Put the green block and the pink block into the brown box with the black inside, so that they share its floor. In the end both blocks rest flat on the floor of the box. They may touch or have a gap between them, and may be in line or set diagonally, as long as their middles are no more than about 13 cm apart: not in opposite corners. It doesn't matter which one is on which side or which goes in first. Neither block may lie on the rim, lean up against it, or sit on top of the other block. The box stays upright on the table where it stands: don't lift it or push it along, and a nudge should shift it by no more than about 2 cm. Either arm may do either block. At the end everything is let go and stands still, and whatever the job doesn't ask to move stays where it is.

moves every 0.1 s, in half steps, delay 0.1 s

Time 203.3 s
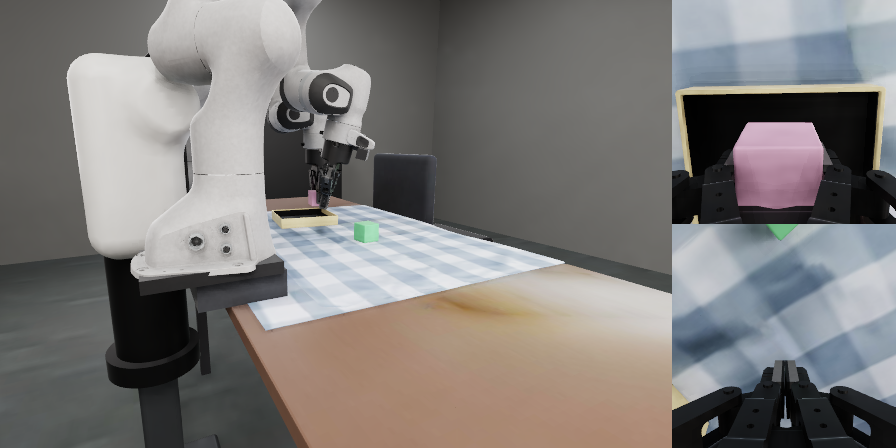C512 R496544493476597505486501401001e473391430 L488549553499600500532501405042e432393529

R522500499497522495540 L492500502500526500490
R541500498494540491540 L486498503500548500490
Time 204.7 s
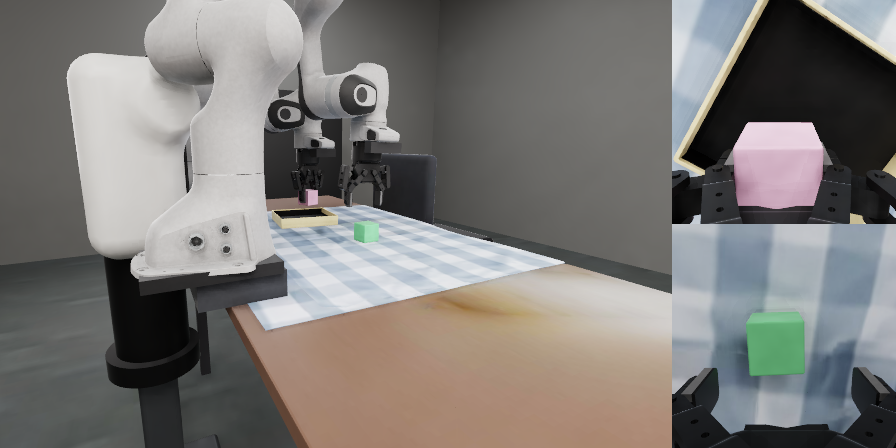C512 R522545490496600501413497450085e478394434 L480549556499600500433499425042e428391531

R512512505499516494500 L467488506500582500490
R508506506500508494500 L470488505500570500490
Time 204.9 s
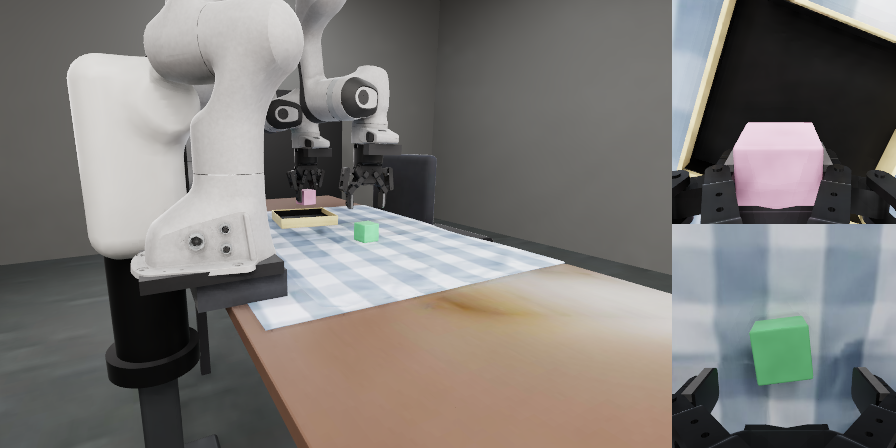C512 R523546490498600500410498457085e478394436 L478549556500600500420499440042e427391531

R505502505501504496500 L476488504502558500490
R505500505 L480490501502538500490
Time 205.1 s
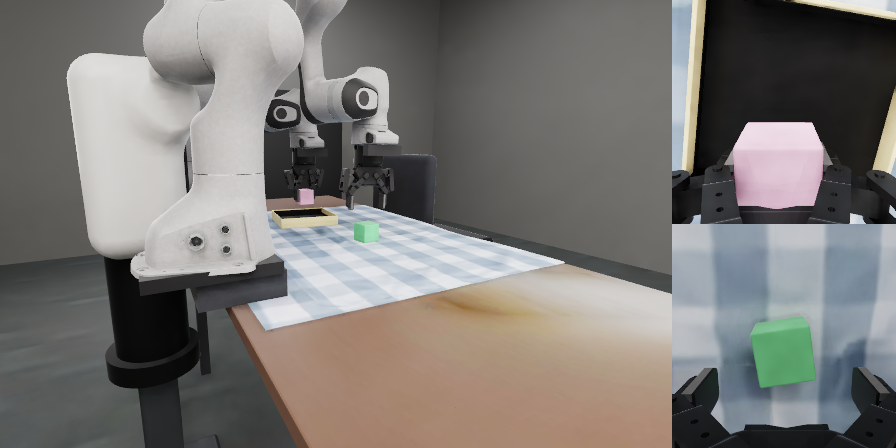C512 R523546490498600499409498458085e478395436 L477549557499600500411499454042e426391530

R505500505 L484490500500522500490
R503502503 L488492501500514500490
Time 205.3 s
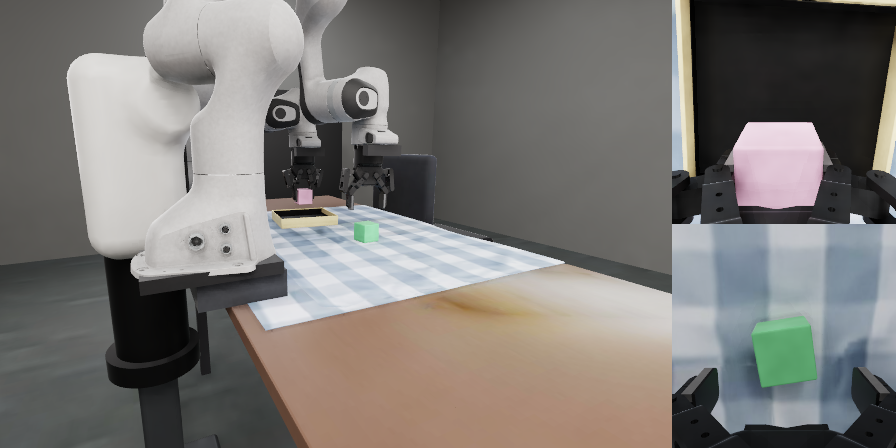C512 R524546490498600500409498459085e478395436 L476549557499600500408499462042e425391530

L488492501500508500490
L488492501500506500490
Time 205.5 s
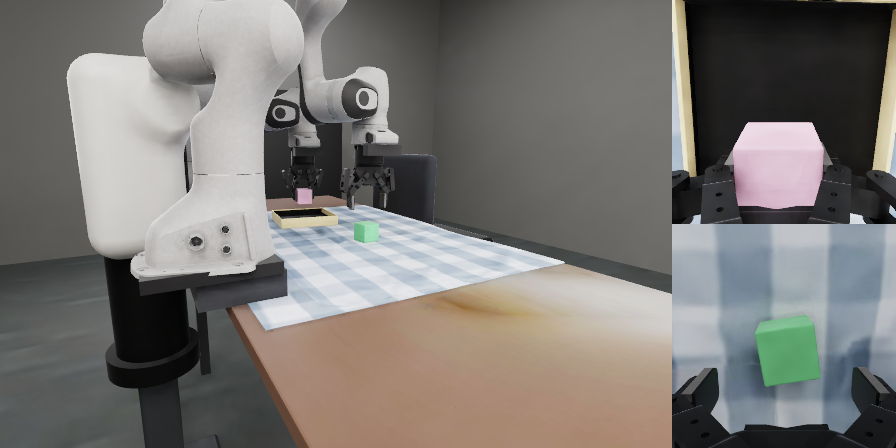C512 R524546491499600500409499459085e478395437 L476549557499600500407499464042e425391530

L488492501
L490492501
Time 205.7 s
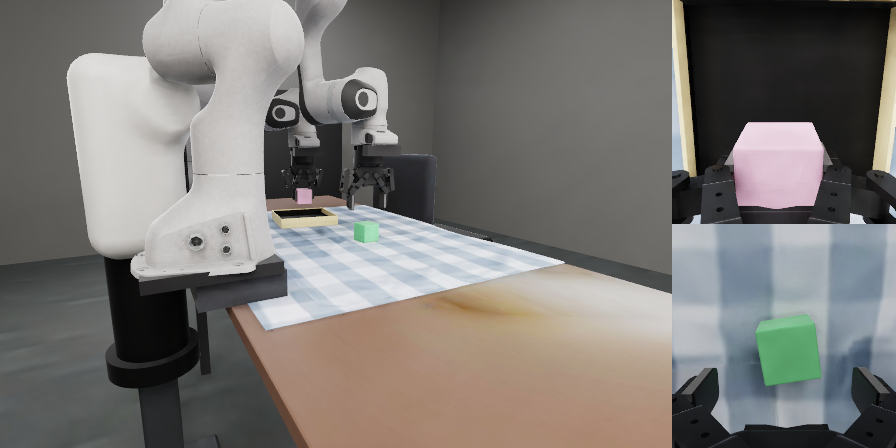C512 R524547491500600500409500459085e478395437 L476548557500600500406499465042e425390530

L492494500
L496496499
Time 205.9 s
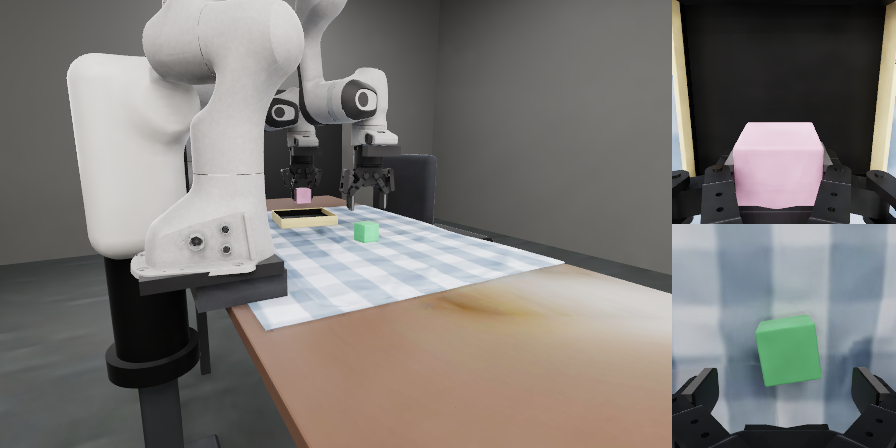C512 R524547491500600500409500459085e478395437 L475548557500600500406500466042e424390529

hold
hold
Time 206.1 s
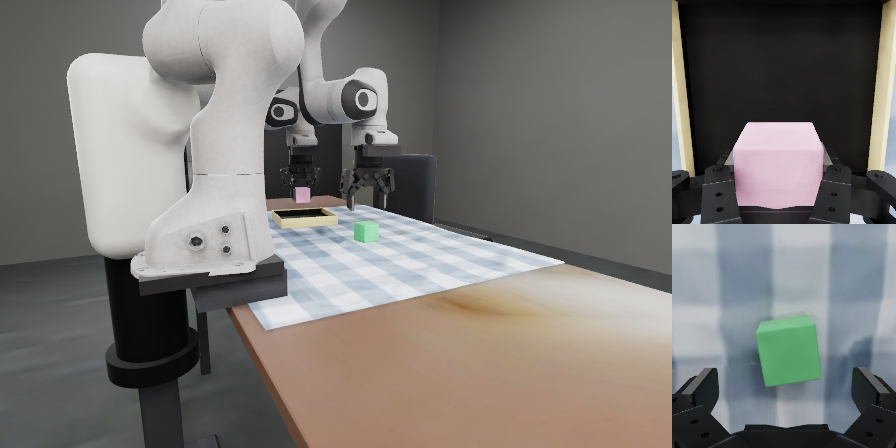C512 R524547491500600500409500459085e478395437 L475547557500600500406500466042e424390529

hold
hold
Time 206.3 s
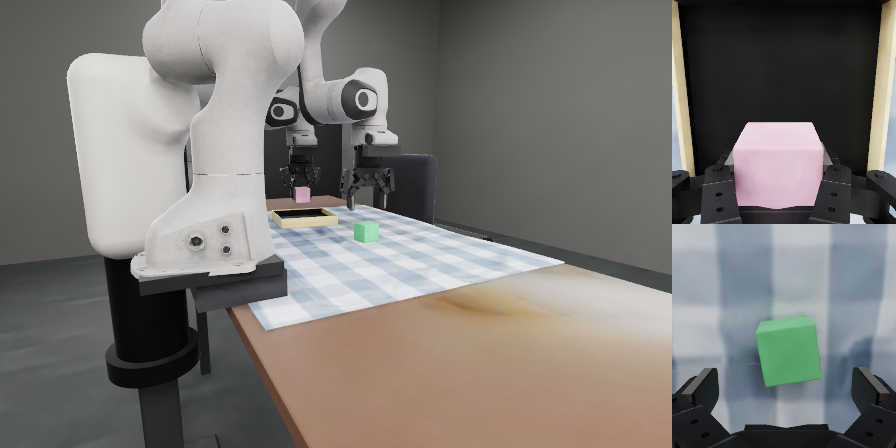C512 R524547491500600500409500459085e478395437 L475547557500600500406500466042e424390529

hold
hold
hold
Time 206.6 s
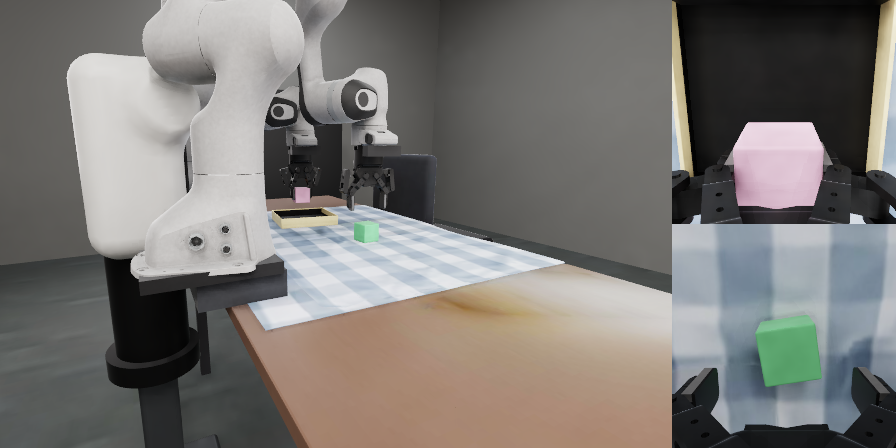C512 R524547491500600500409500459085e478395437 L474547557500600500406500466042e424390529

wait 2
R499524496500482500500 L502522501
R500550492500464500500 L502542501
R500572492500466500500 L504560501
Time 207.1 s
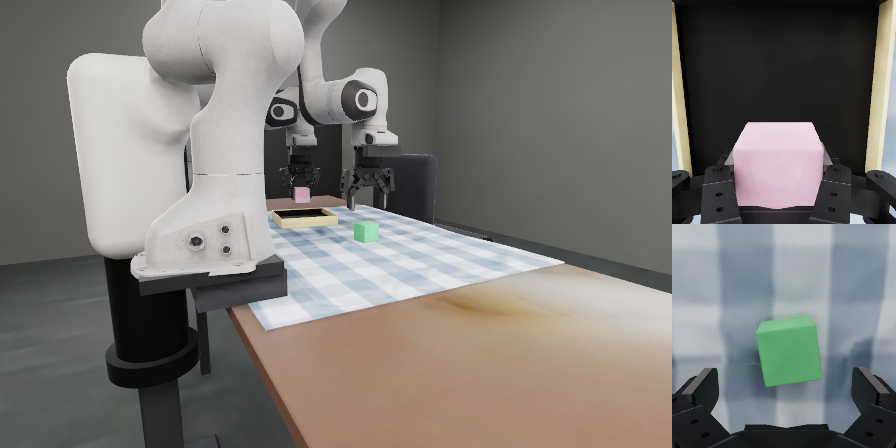C512 R524548491500600500411500454085e479396438 L474548557499600500406499467042e424390530

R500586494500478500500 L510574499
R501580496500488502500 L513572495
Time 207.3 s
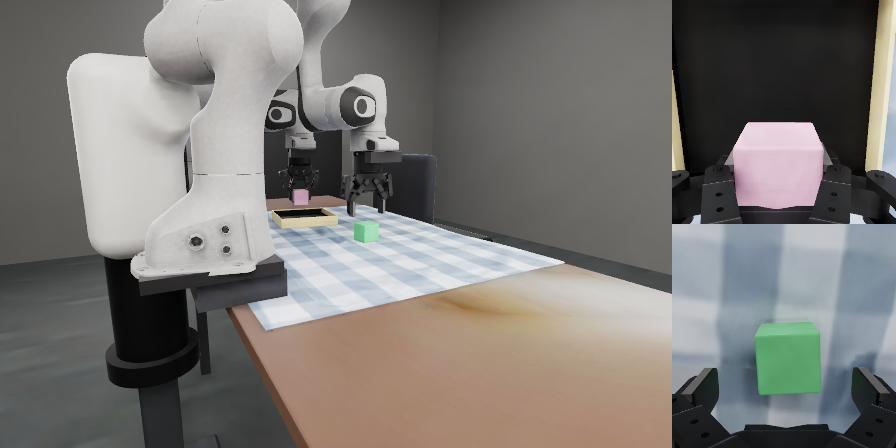C512 R524552490501600500414501449085e480397441 L473550558499600500406499467042e426391532

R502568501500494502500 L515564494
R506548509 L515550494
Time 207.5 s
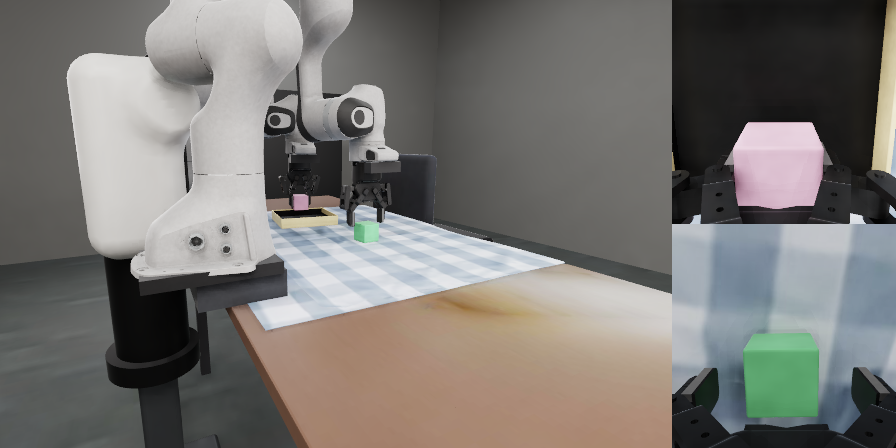C512 R523558488501600499415501447085e482400445 L473555557498600500406498467042e430393535

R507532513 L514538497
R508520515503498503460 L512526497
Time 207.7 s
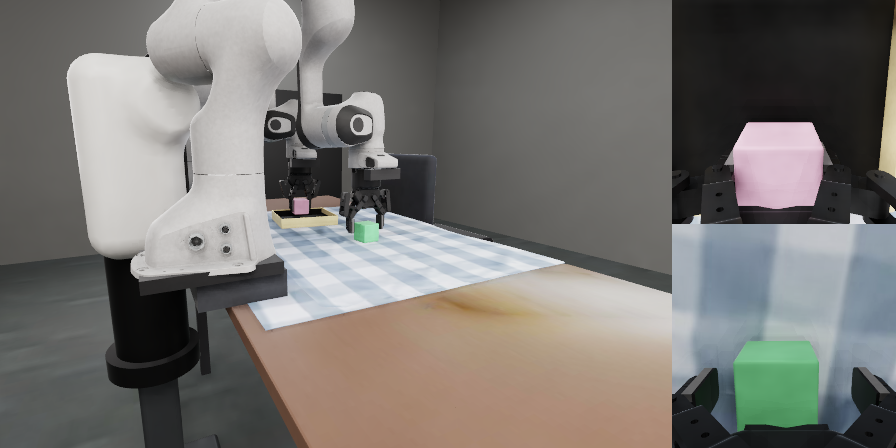C512 R523561488501600499416500446085e484402447 L473557557498600499406498467042e434395537

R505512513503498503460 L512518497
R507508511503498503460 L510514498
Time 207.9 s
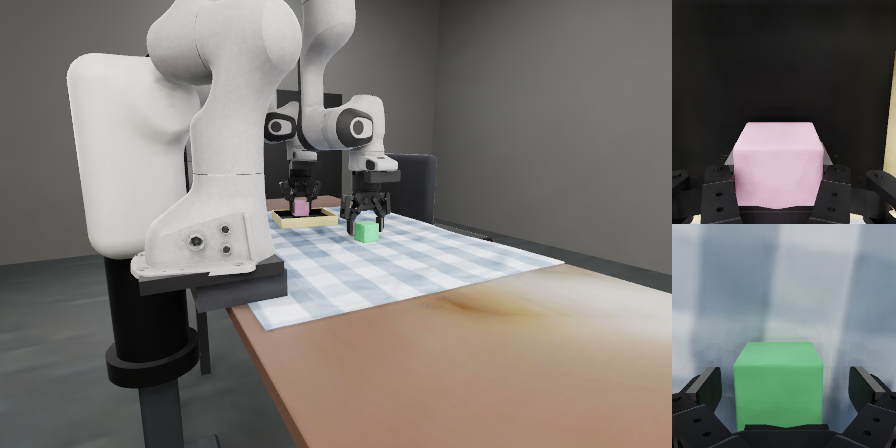C512 R523562488501600499416500446076e485403448 L474559557498600499406498467042e435396538

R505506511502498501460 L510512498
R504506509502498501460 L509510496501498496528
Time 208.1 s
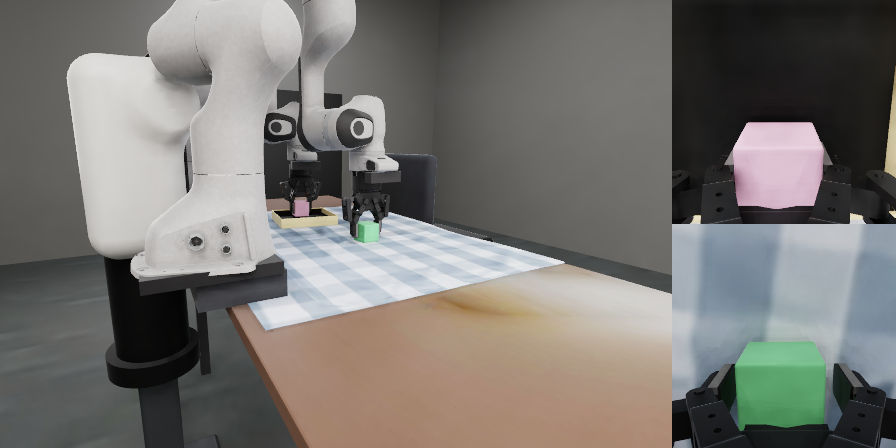C512 R523562489501600499416500446057e485404448 L474559557498600499406498467042e435396538

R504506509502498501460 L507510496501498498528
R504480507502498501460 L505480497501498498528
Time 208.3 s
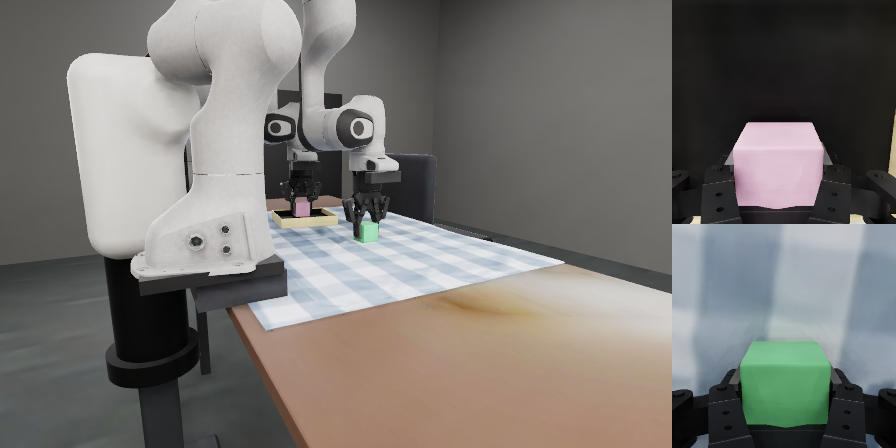C512 R524562489501600500416500446042e485404448 L474559557499600500406499466045e436397538

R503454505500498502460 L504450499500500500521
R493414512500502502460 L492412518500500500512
